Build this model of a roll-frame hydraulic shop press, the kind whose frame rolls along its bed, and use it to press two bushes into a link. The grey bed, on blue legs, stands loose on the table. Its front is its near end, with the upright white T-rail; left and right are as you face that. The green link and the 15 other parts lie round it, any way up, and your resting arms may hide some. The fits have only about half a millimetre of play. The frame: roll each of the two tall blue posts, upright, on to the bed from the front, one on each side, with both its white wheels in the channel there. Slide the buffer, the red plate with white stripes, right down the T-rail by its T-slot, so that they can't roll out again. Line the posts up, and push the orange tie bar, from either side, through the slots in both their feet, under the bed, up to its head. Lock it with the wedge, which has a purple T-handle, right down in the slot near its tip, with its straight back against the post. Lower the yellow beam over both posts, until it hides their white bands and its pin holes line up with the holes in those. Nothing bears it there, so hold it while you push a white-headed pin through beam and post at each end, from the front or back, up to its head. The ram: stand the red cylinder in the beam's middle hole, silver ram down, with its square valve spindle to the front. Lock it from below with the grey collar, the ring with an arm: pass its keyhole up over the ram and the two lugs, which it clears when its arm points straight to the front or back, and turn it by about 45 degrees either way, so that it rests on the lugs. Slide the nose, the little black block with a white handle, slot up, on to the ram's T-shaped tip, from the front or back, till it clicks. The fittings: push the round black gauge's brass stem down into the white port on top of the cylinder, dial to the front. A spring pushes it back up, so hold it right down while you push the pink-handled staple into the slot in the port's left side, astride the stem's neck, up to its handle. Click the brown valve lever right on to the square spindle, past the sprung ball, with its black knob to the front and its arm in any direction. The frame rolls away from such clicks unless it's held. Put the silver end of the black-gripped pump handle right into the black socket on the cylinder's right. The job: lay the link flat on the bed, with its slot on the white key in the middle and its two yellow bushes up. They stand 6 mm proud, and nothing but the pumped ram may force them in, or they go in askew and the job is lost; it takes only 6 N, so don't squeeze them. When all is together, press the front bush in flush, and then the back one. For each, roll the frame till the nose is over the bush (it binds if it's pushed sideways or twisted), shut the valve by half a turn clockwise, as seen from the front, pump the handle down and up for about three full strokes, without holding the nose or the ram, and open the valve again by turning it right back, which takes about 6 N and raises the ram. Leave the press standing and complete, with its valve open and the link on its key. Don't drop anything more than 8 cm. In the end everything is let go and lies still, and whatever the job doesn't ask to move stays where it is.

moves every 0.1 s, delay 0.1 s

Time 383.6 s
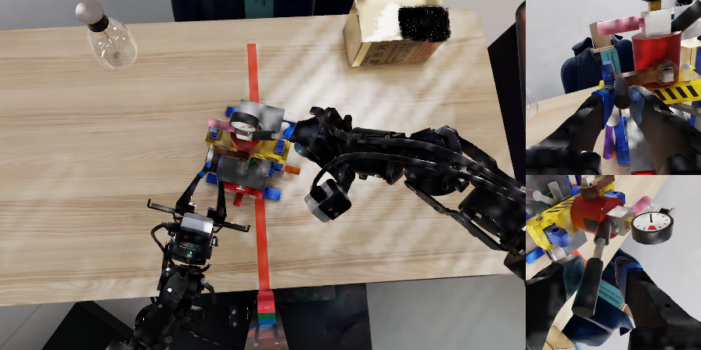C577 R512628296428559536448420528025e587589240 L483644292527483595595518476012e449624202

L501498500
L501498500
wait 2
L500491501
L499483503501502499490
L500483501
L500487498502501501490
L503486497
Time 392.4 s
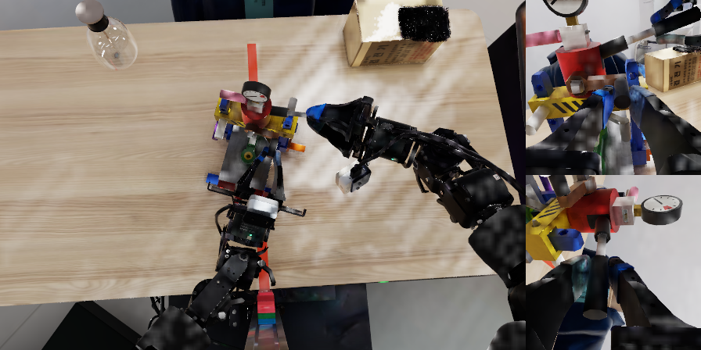C577 R519638309410514542492402516014e578602242 L507644298529481594595518474012e462627214

R501517499503501513490 L498503500
R500515499502501511490 L498503500
R500507500499500501490 L498503500
R500499501496500493490 L498503500
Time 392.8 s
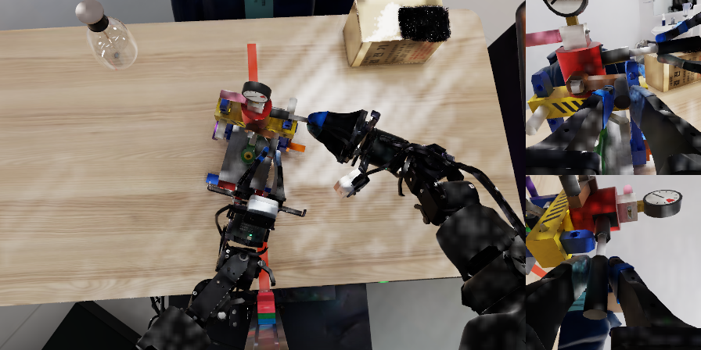C577 R520641309409500542506401512014e572607244 L507644298529481594595518474012e462627214

R501493501495501486490 L498503500
R500488500495500484490 L498503499
R500485501495500483490e520481492 L498503499
R497482501495500482490e516482495 L498503500
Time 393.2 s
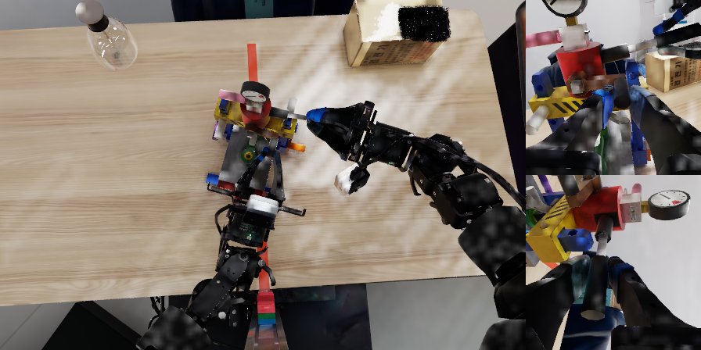C577 R519639309411519542488402518014e578602242 L507644298529481594595518474012e462627214

R495483501495500481490 L498503500
R495482503496500481490 L499503499
R494483503496499482490 L499503499
R494484504497500483490 L499503499
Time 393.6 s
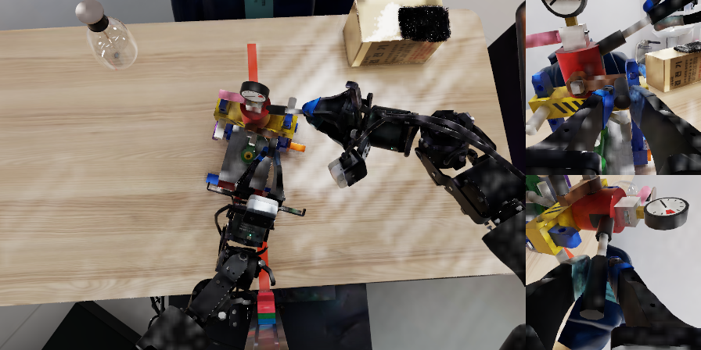C577 R518633309419544539464410526014e583595242 L507644298529481594595518474012e462627214

R492486504498500486490 L499503499
R492488504499499489490 L499503499
R496495502501499499490 L499503499
R502501501503500507490 L499503499
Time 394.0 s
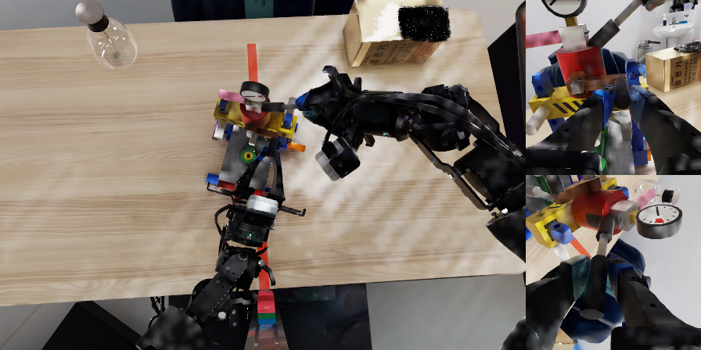C577 R516629309428559536449419529014e583592245 L507644298529481594595518474012e462627214

R506508499504501513490 L499503499
R507512498504501515490 L499503499
R507515498504500517490 L499503499
R506516498504500519490 L499503499
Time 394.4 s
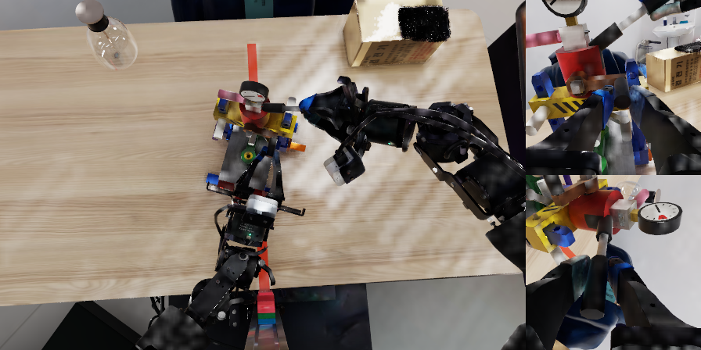C577 R517632309419543539463410523014e583595243 L506644298529481594595518475012e462627214

R505518498505501519490 L499503499
R504519498505501519490 L499503499
R503518499504501518490 L499503499
R502517499503501517490 L499503499
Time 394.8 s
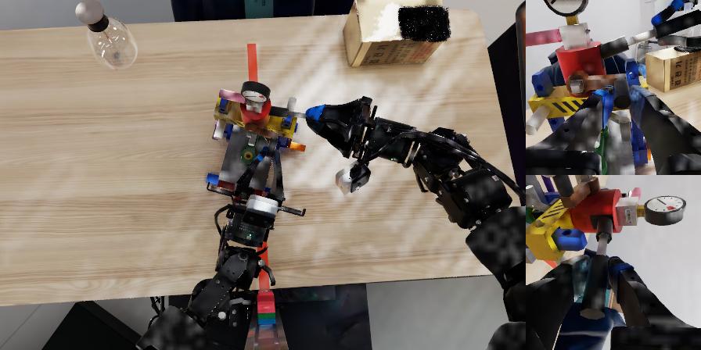C577 R519638309410518541488402516014e578602242 L507644298529481594595518474012e462627214

R501514500503501514490 L499503499
R500513500502501511490 L499503499
R500504500499501501490 L498503500
R500498501497501493490 L498502500
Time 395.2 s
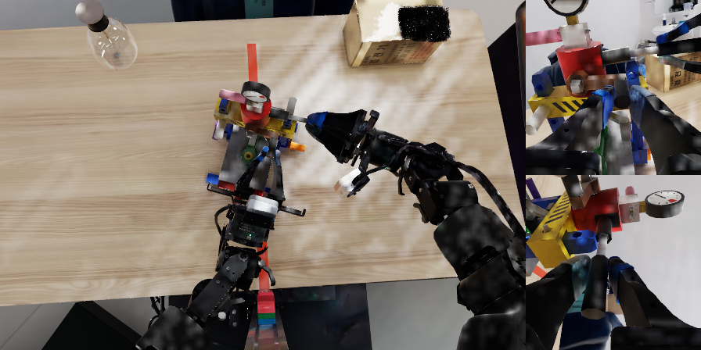C577 R519642309409501541505401512014e571608243 L507645298529481594595518474012e462627214

R501492501496501487490 L499503499
R500487500495500486490 L499503499
R500485501495500483490 L499503499
R497482501495500481490 L500503499
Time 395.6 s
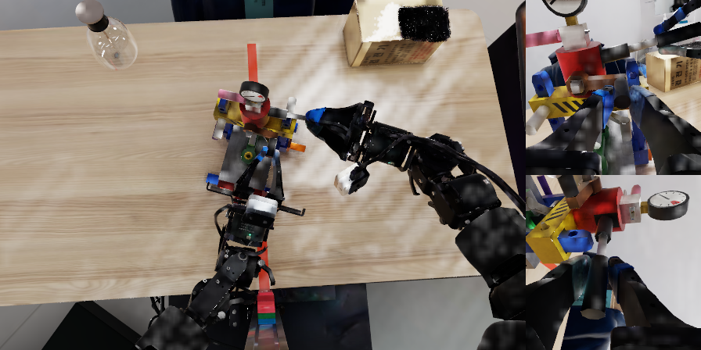C577 R519638309411521541486403520014e578602242 L506644298529481594595518475012e462627214

R496481503496500480490 L500503499
R496481504496500481490e507485504 L500503499
R494482504497499483490e502490507 L500503499
R493485504497500483490 L500502499
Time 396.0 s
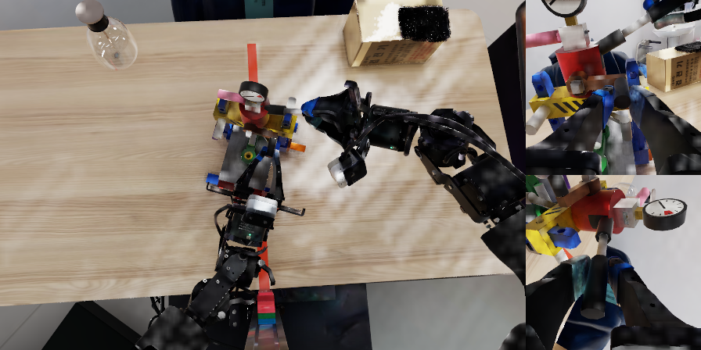C577 R517633309419544538464410526014e582596242 L506644298529481594595518475012e462627214

R492486504498500487490 L500503499
R492488504498499489490 L500503499
R494491503499499495490 L499502499
R496494503 L500503499
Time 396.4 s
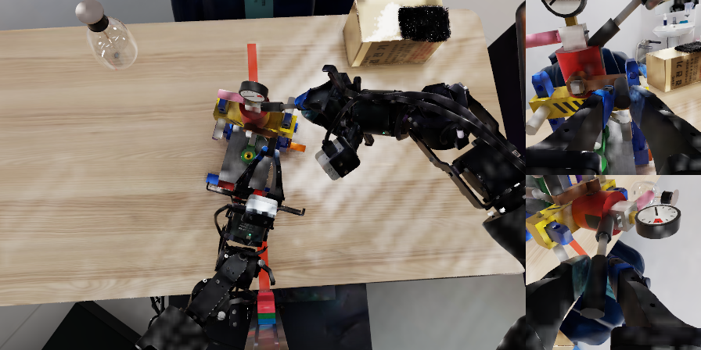C577 R516629309428559535449420530014e582593246 L506644298529481594595518475012e462627214

R497497502 L500503499
R497497501 L500503499
R497497501 L500503499
R498497501 L500503499
R498498501 L500503499
R499499501 L500503499
L500503499
L500503499
R503503500502501504490 L500503499
R507507500504502507490 L500503499
R509511498504502512490 L500503499
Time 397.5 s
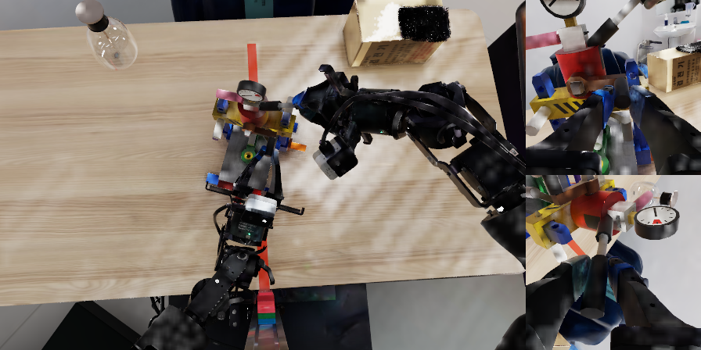C577 R515629309426557536450418527014e582593246 L506644299528481594595518475012e462627214

R510514496503501515490 L500503499
R510516496503501517490 L500503499
R508518496504500519490 L499503499
R506520496504500519490 L499503499
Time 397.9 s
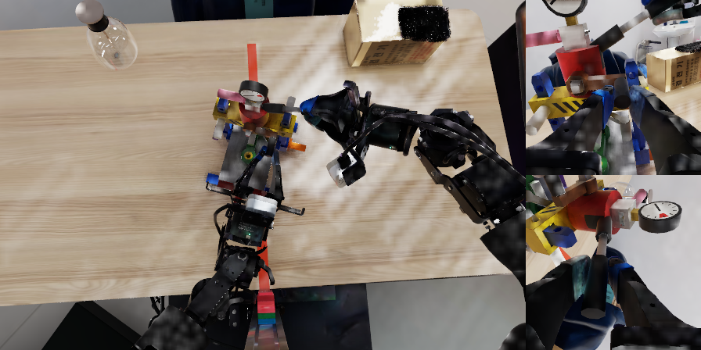C577 R518634309415534540472406520014e581598241 L506644299529481594595518475012e462627214

R506520497503501519490 L499503499
R505520497503501518490 L499503499
R504519498503501517490 L499503499
R503516498502501513490 L499503499
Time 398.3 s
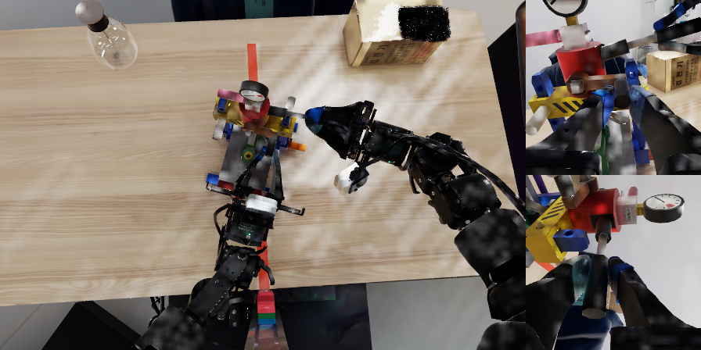C577 R519639309410511541494401514014e576605241 L506644299529481594595518475012e462627214

R502514498501501511490 L499503499
R502507498498500502490 L499503499
R502501498495500493490 L500503499
R502495499494500486490 L500503499
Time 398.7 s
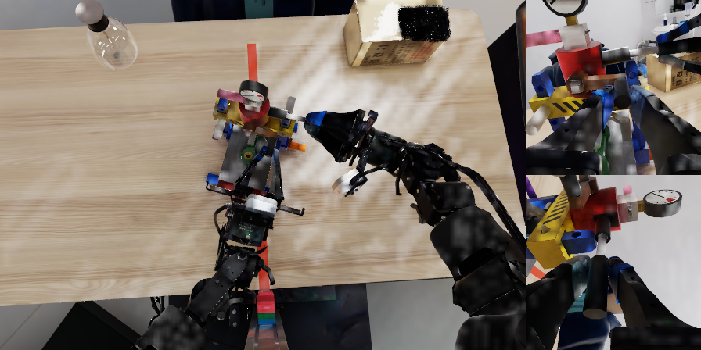C577 R519641309409501542504401512014e571609243 L506644299529481594595518475012e462627214

R502489500494501484490 L500503499
R501486500494500482490 L500503499
R500484500495500481490 L500503499
R499483501495500481490 L500503499
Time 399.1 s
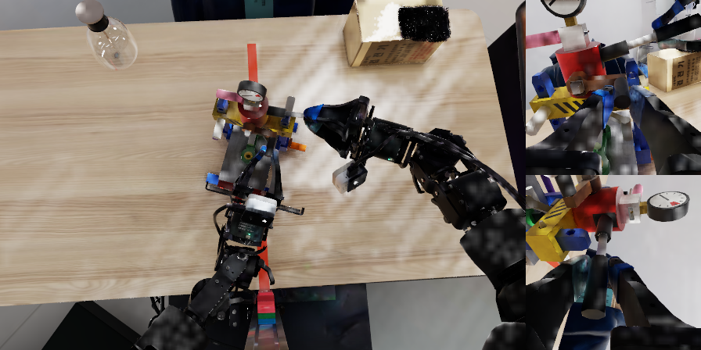C577 R518637309412524541483404520014e579602241 L506644299528481594595518475012e462627214

R498483502495500480490 L500503499
R496484502495500481490 L500503498
R496486503496500483490e500491509 L500503498
R495488502497499487490e497495510 L500503499
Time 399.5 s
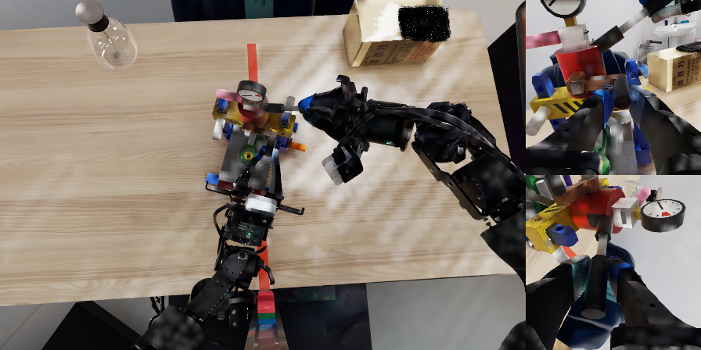C577 R516631309423551538456414527014e582595243 L506644299528481594595518475012e462627214

R494492501496499489490 L500503499
R496495500498500494490 L500503499
R499497501 L500503498
L500503498
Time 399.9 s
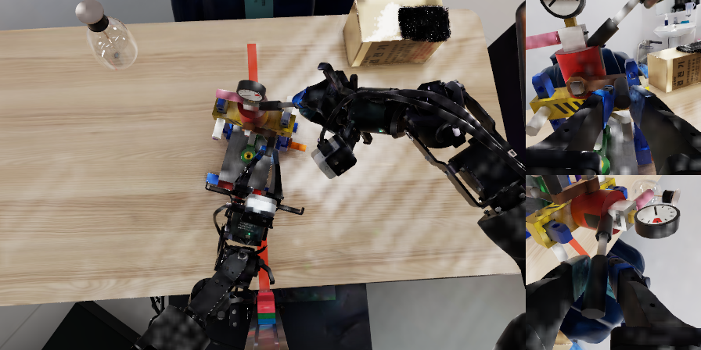C577 R515629310429560536448420529014e581594246 L506644299528481594595518475012e462627214

L500503498
L500503498
L500503498
L500503498
L500503498
R501501500500500500514 L502495498
R501500500500500500513 L504487497499500502490
R501500499499500500510 L502485497
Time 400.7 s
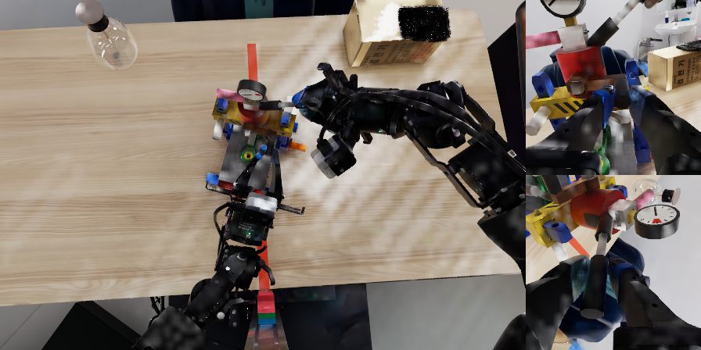C577 R515629310429559537448419528025e581594246 L506644299528485595595519475012e461627213

R501501498 L501483498
R500502499 L499482500504501499490
R500501499 L498481501504501499490
L497480501505501498490
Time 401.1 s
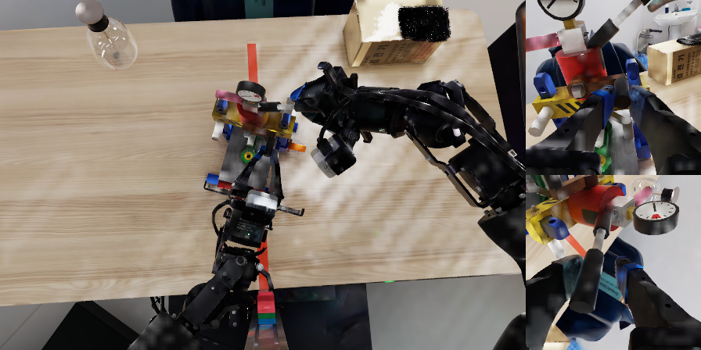C577 R515629310429559537448420529025e581594246 L506643298529488595595518474012e459627212

Re502494502 L496479501506500498490
Re502493502 L494478503505500499490
R502501501 L490477505505500499490
L485477507505499499490
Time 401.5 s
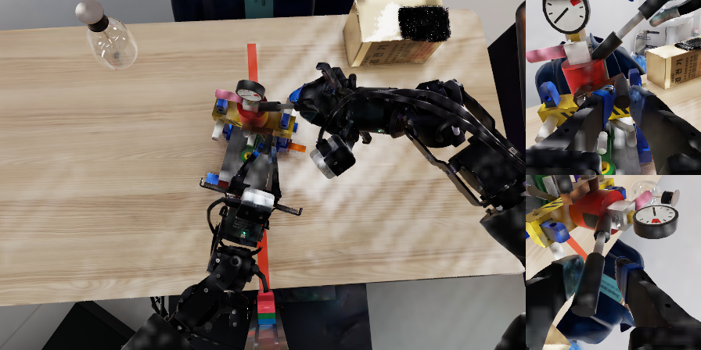C577 R514629310429560536448420529025e581592247 L504638299531487594594518472012e456626211

L481479509504498499490
L479484509504498499490
L477489509503498499490
L477495508503497500490
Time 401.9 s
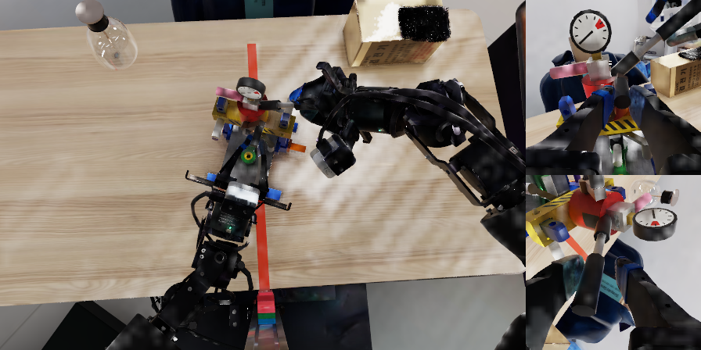C577 R514628310429560536448420529025e581592247 L500634300532485593594518470012e452626211

L472497510503495500490
L470501511502495500490
L470504511501495501490
Re502494501 L471510511500494502490e497499500
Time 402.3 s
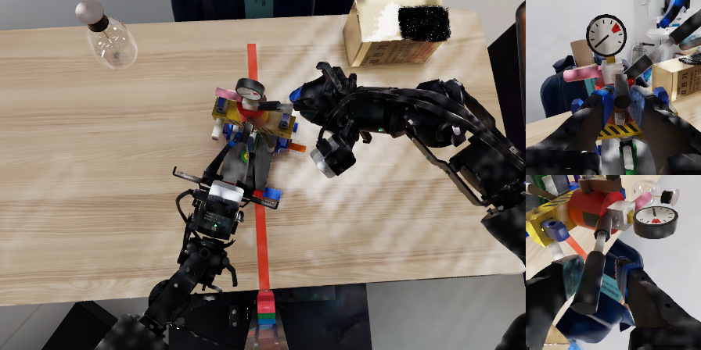C577 R514628310428560536448420529025e582592247 L494633301533481592594517470012e449625211

Re502494501 L473515510499495502490e499500500
L476518508498495501490
L480519506498496501490
L487516503
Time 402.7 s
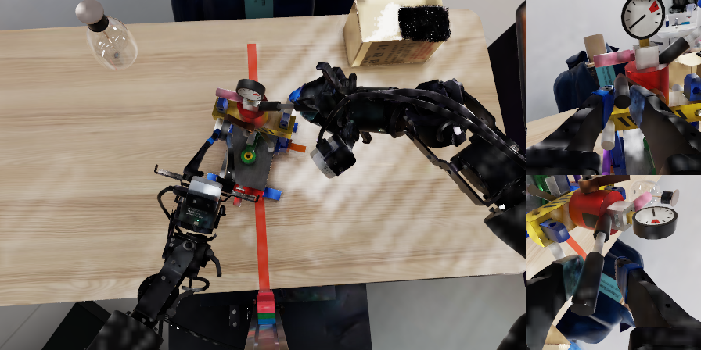C577 R514628310428560536448420529025e582591247 L487638303530482594595518473012e449625212

L489514502
L491512501
L491513500
L494509499
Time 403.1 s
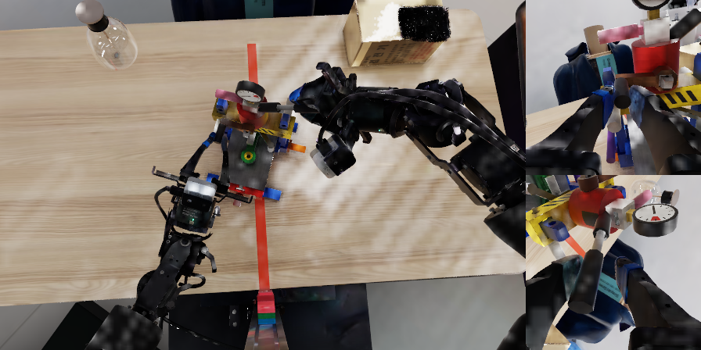C577 R514628310429560536448420529025e582591247 L485643304531483594594518472012e450625213

L497505499
L499502499
L500502499
L501503499
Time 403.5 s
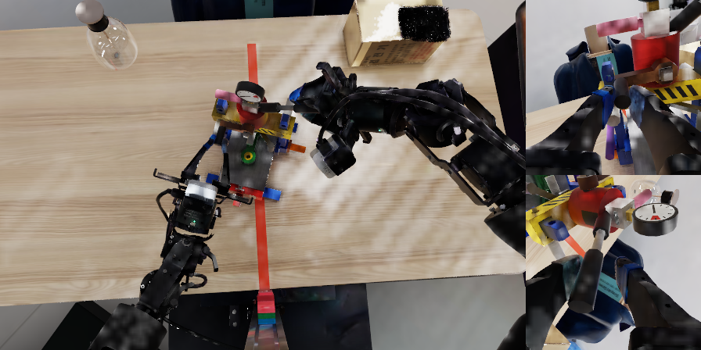C577 R514628310429560536448420529025e582591247 L485645304530482594595519473012e451625214

L502503499
L504503499499499500490
L504503499
L504501500
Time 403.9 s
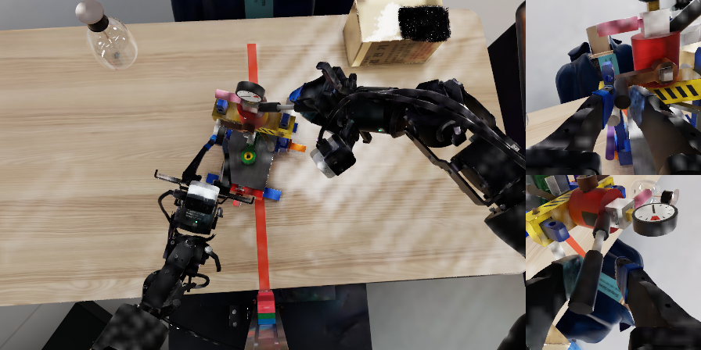C577 R514628310428560536448420529025e582591247 L485645304529481594595519475012e451626214

L504498502
L505496503499501500490
L505496502
L504496501
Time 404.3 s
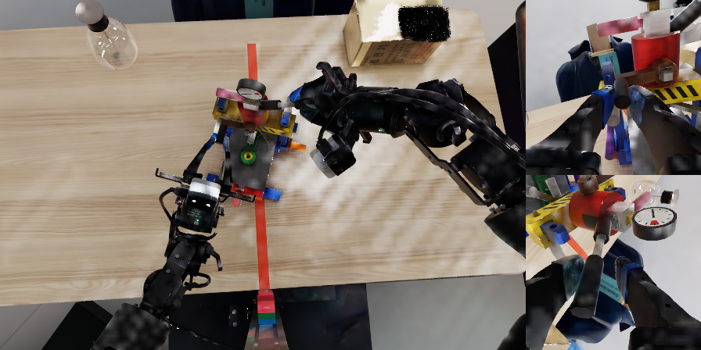C577 R514628310428560536448420529025e582591247 L486644305528483594595518475012e451626214

L504496500
L504496500
L504496500
L504496500
L503497500
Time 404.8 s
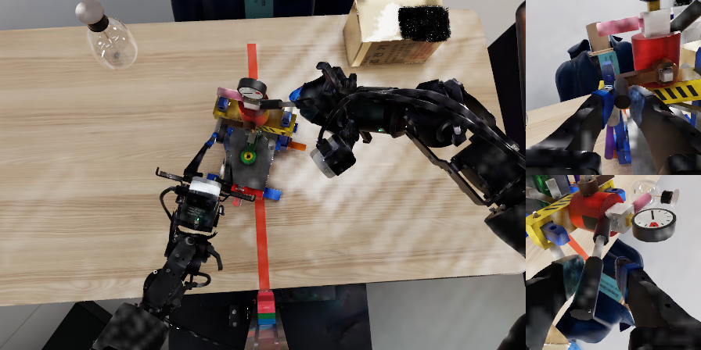C577 R514628310429560536448420529025e582591247 L486644305528483594595518475012e451626214

L503497500
L502497500
L501498500
L501498500
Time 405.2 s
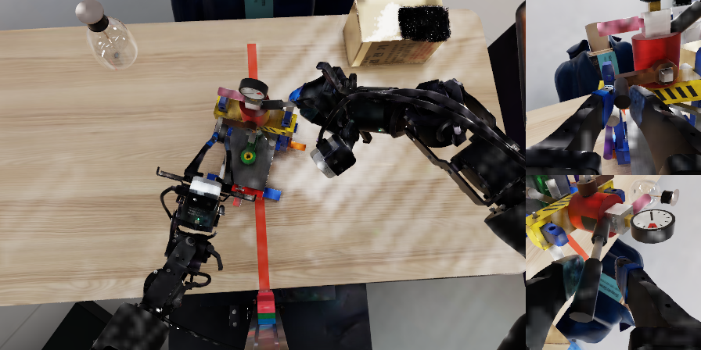C577 R514628310429560536448420529025e582591247 L486644305529483594595518474012e451626214

L501498500
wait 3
L500499500501500500515
L500499500500500500515
L500500500500500500512
hold
hold
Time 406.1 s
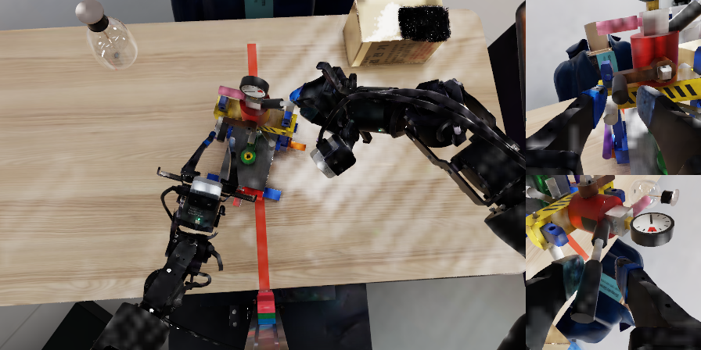C577 R514628310429560536448420529025e582591247 L486645305529484594595518474026e451626214

hold
hold
R508493495 L496501490
R514488492 L493502482
R516487492 L491505479
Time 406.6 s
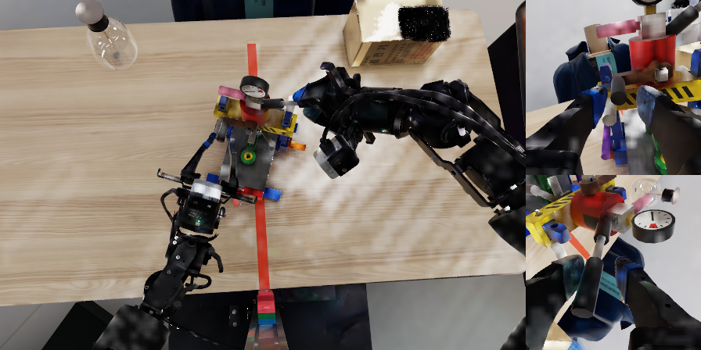C577 R517628309429560537448420529025e583590246 L486644303529482594595518474026e451625213

R509491495 L493505487
R507492496 L494504489
R506492495 L494503490
R507492496 L494503489
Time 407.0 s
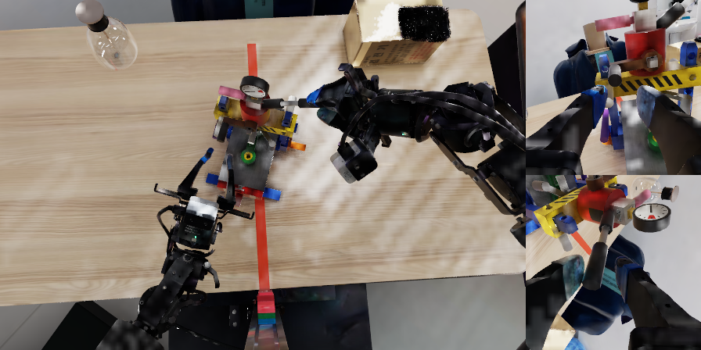C577 R521624307429560537447420529025e586587243 L485645296530483594594518473026e449625208

R506493496 L494503491
R505494496 L494502492
R505494496 L494502493
R505494496 L495502493
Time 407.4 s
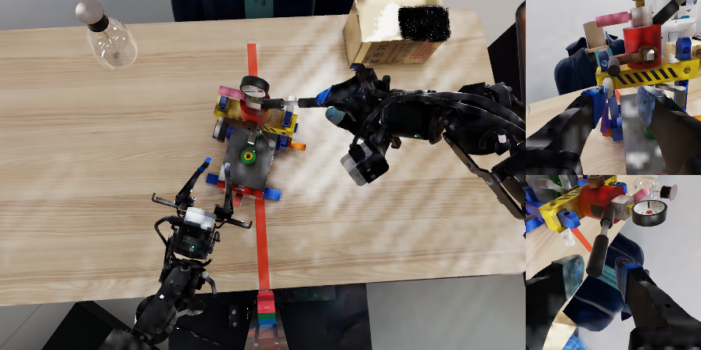C577 R523622306429560537447420529025e588586241 L484646293530483594594518473026e448624206

R505494497 L495502494
R503496498 L496501496
R501498499 L496500499
L497500500
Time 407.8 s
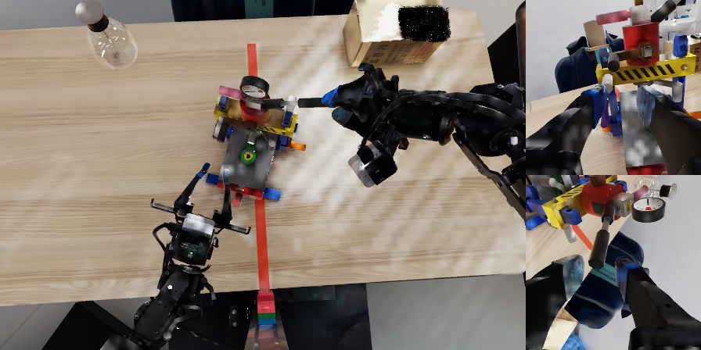C577 R525621305429560537447420529025e588585240 L484647291530483594594518473026e448624205

R499498499 L497500500
R499499499 L497500500
R499498499 L497501500
L498501501
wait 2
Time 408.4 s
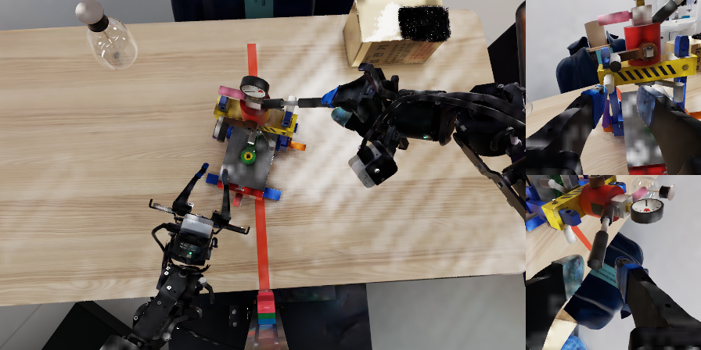C577 R525621305429560537448420529025e588585240 L483646291530483594595518473026e447624204

hold
hold
hold
hold
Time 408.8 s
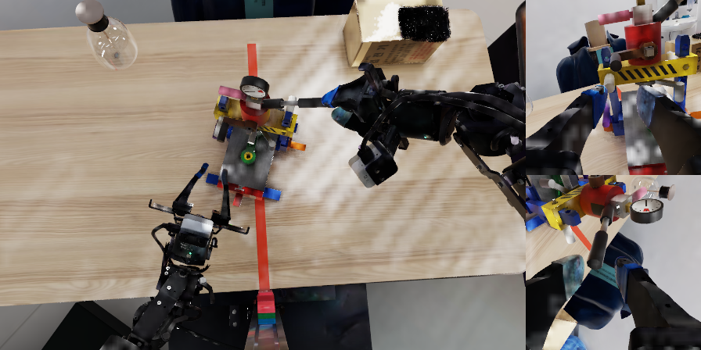C577 R525621305429560537448420529025e588585240 L483647291530483594595518473026e447624204

hold
hold
hold
hold
